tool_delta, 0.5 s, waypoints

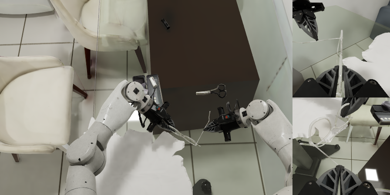R 241 1140 342, -74 67 -9, -11 1 99, 0. L 89 1116 342, 68 57 -45, -55 -1 -84, 5. Camera 1181, -2 92 40, 100 2 0

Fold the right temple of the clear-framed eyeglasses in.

R543517549501500500500 L500500500500500500495
